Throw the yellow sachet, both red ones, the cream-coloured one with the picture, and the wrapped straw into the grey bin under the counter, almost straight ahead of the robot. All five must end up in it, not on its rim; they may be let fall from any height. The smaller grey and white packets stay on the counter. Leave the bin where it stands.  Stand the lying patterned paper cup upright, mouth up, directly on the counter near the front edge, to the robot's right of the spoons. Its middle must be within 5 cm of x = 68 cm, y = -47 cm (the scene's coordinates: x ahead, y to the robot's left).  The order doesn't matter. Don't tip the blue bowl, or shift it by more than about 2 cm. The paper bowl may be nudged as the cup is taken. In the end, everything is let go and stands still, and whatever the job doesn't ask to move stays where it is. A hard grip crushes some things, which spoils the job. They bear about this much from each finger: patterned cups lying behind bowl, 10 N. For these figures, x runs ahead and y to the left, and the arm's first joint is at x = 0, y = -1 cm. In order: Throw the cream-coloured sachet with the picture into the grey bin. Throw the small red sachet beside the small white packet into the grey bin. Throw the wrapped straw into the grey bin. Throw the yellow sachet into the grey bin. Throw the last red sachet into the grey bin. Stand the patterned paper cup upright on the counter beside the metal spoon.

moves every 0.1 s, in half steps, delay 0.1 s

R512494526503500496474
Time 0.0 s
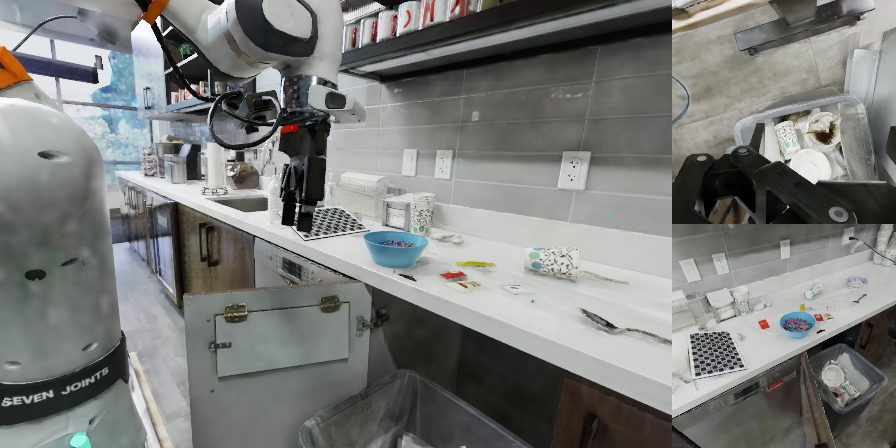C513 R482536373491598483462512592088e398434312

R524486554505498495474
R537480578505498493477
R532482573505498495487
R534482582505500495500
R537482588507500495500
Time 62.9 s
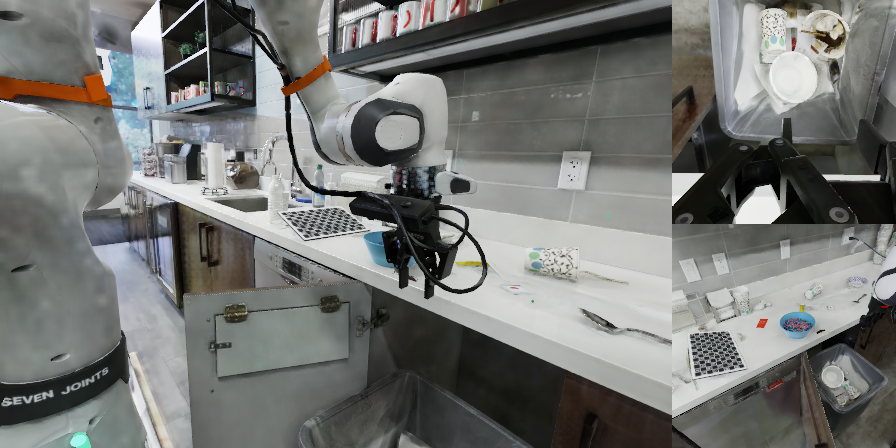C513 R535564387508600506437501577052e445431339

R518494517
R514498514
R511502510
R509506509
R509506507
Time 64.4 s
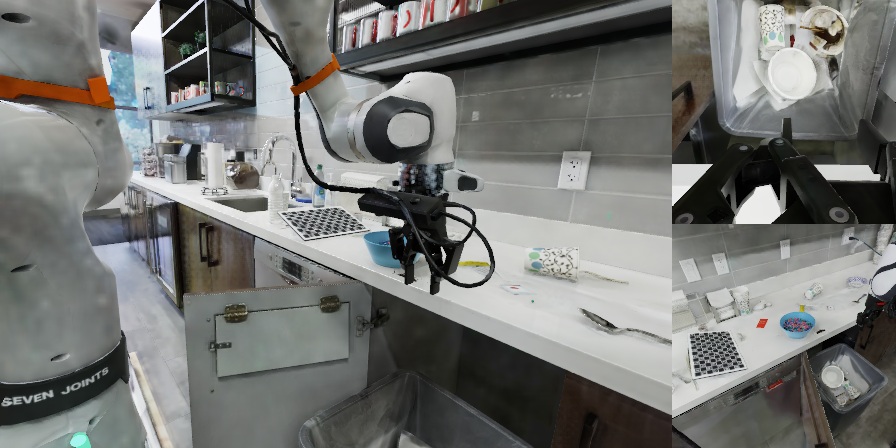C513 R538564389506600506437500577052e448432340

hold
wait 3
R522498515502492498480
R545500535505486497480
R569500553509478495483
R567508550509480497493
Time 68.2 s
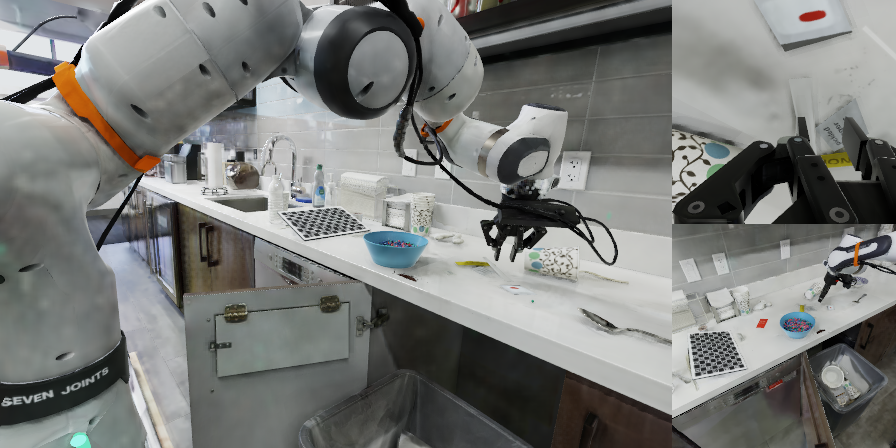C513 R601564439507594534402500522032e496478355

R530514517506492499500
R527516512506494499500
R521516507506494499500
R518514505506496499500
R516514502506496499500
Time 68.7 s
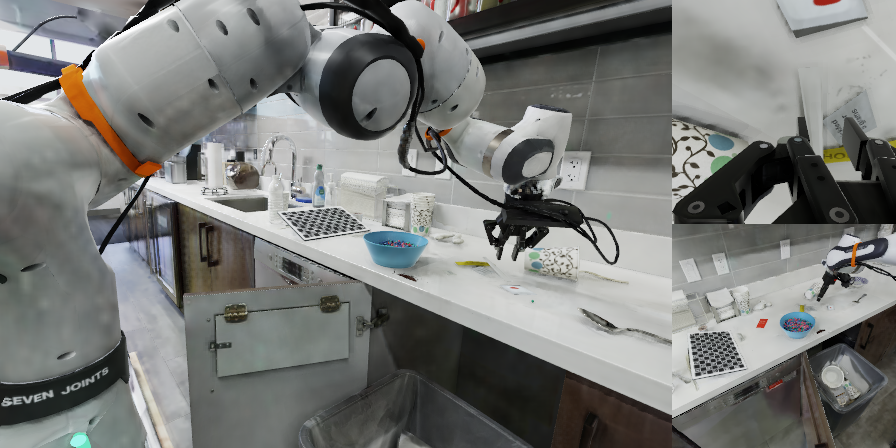C513 R603564441507594534402500521032e497483356

R514512502506496499500
R512512502506496499500
R508510501
R504504501
hold
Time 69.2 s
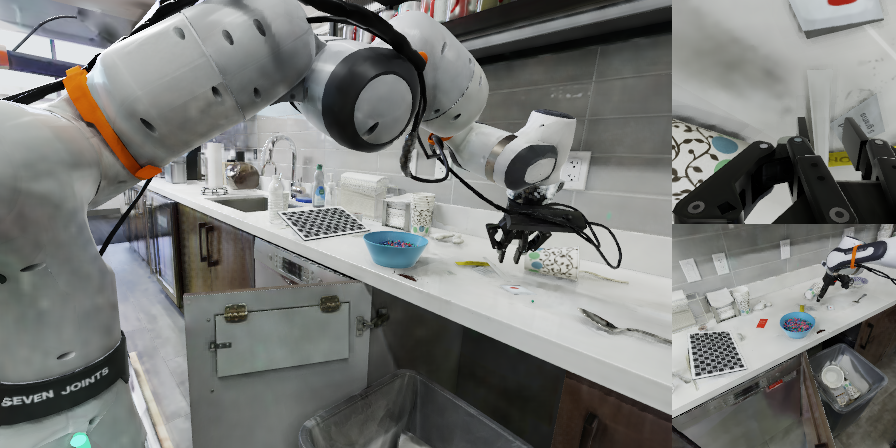C513 R605566441507593536402500518032e498485356

R500496502
R500494502
R498496502
hold
hold
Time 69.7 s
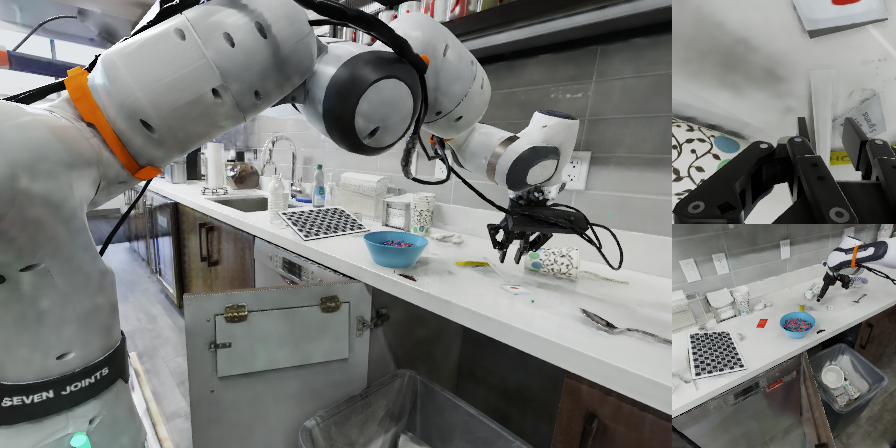C513 R605566441507593537402500518032e499486356

hold
hold
hold
R496500497
R496502497
R495518503500496500500
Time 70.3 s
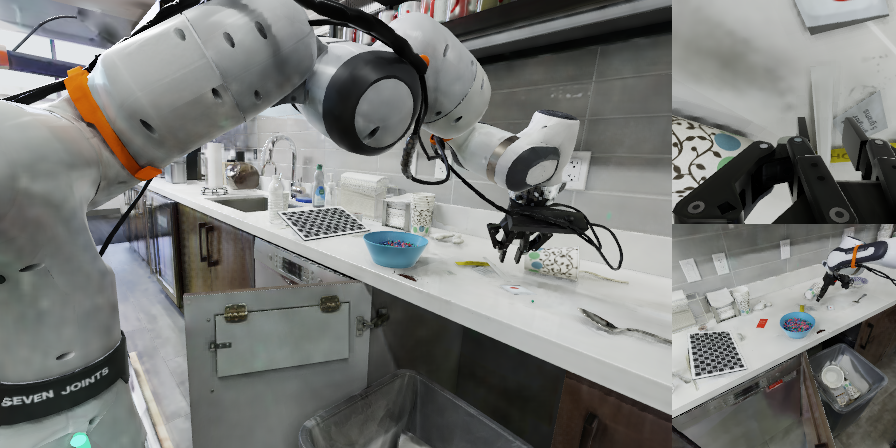C513 R605566442507592538402500519032e499486356

R495530509502492500500
R496538512504490499500
R502536512506492499500
R504536513506496499500
R505532509
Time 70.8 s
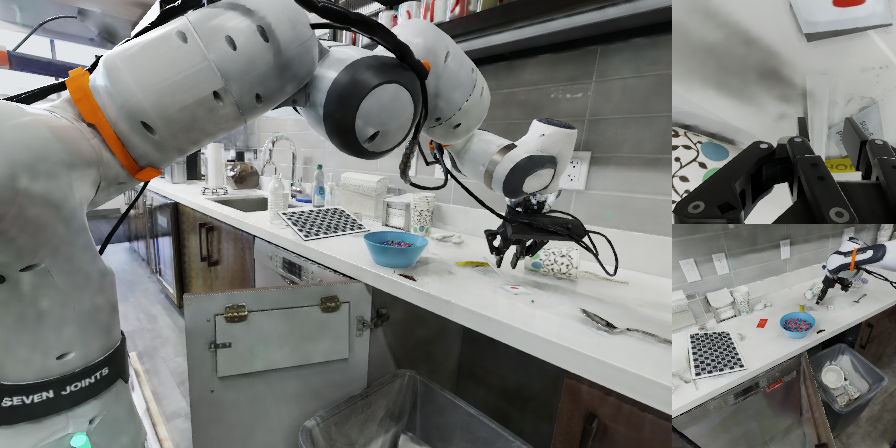C513 R604571443505592539401500514032e499487356

R507528507
R505522507
R505520507
R505518507
R505514507502500500489
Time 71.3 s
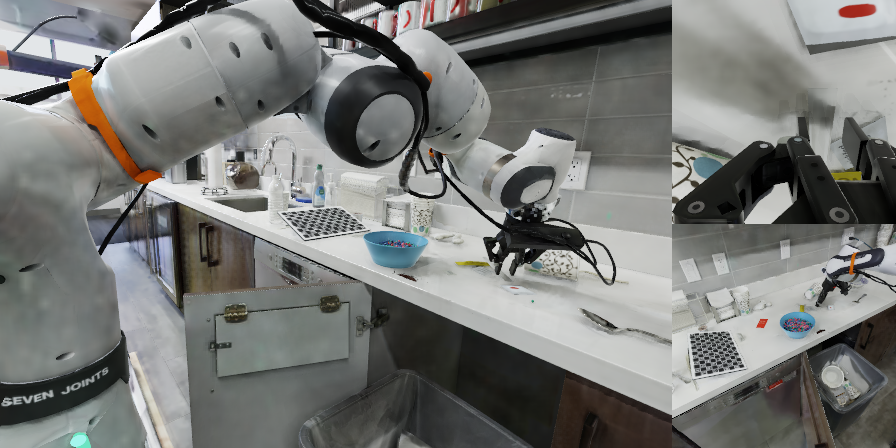C513 R604574443506592539401500514032e500489356

R505512507502500500489
R505508507502500500491
R507506507
R507506507
R507506507
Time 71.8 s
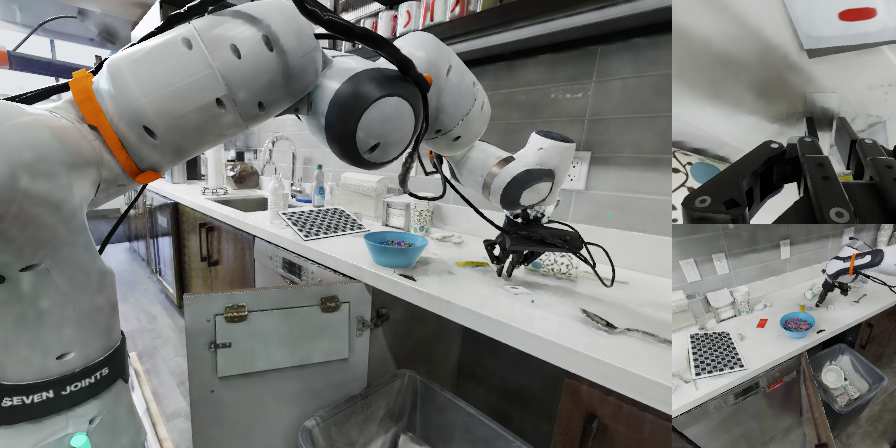C513 R604575443505592539401500514021e500490356

R507504505
R506504503
R504504501
hold
R498502498496510501500
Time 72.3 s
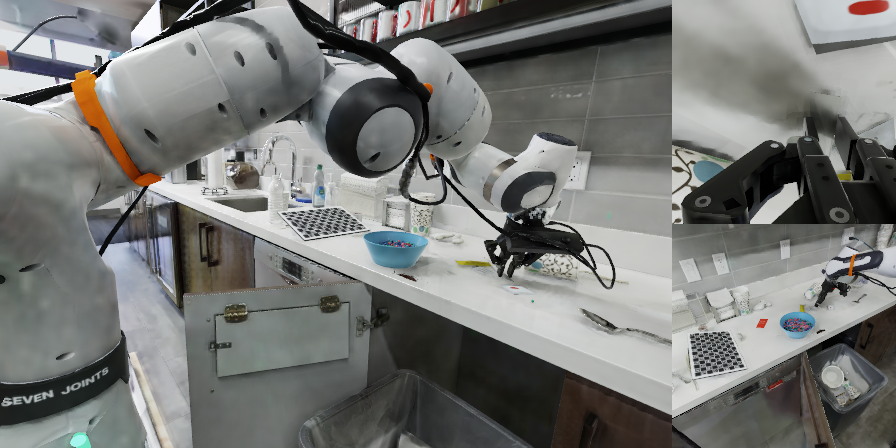C513 R605576444506591541401500514021e500491357

R496502497492520501500
R496502497490530502500
R497502495486536502500
R495502491483540504500
R494504489481542503500
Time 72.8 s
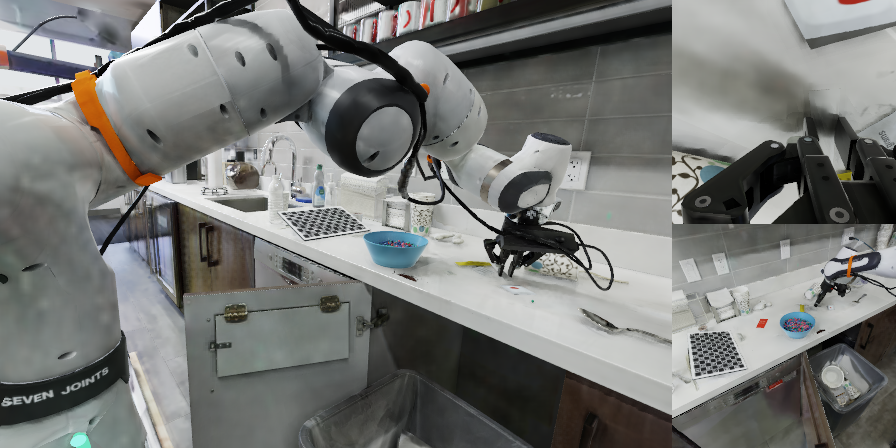C513 R606576445509592539403499525021e499492358

R492504485481542503500
R492504483481542505500
R491504480481542505500
R491502478483542508500
R489502476483542508500
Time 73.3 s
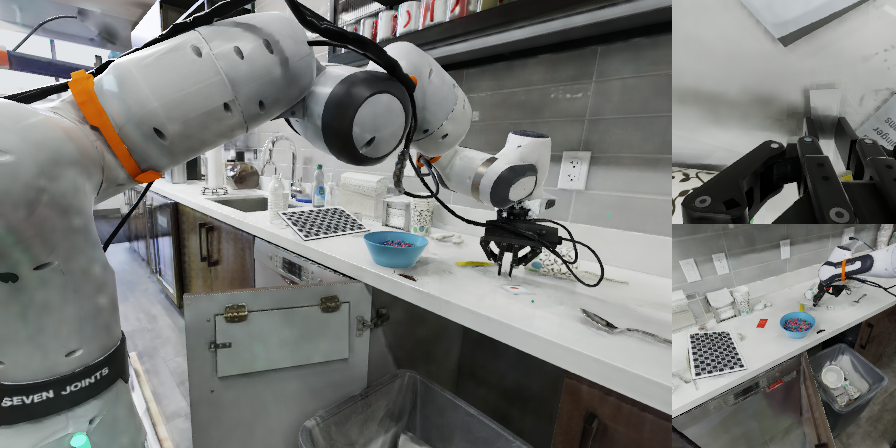C513 R606576446514594530411499546021e497491363

R488502474482544510500
R486502472482544510500
R486502472484544510500
R488502472487534508500
R490502472489522506500
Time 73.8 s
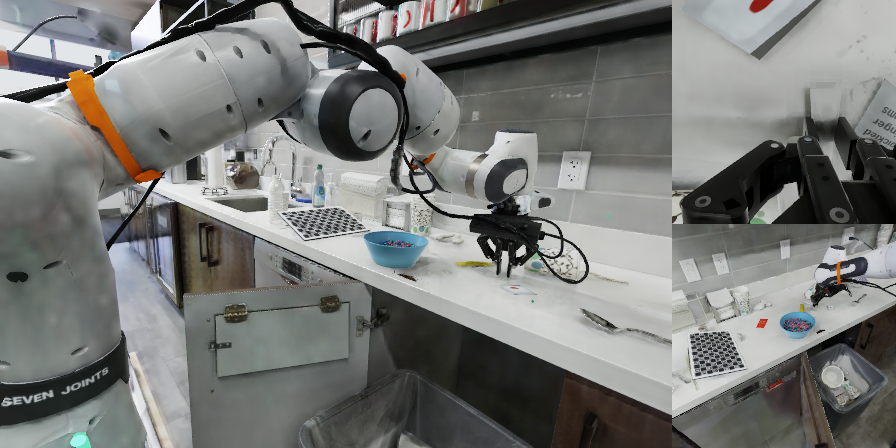C513 R605576445517596521425499566021e495491367

R492502473489514504500
R494502475491510505500
R494502475491510503500
R494502475491510503500
R495502479492508501500
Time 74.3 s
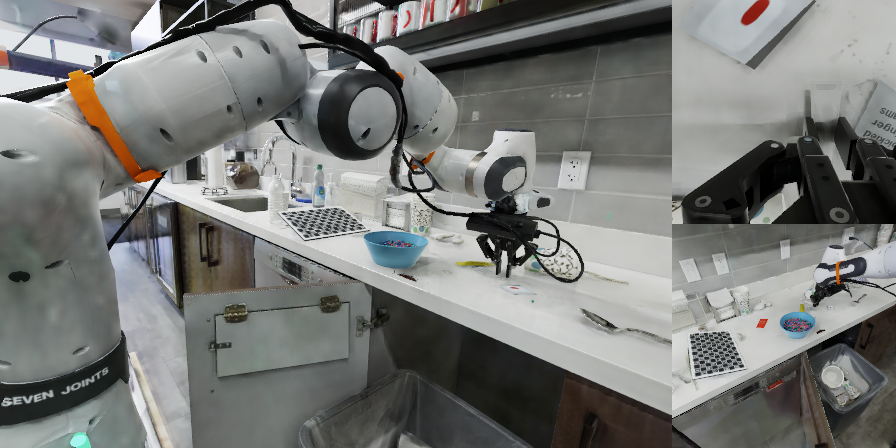C513 R605576444516597519428499569021e495491368

R495502481494504501500
R494502487
R493502491
R493502493
R495502495
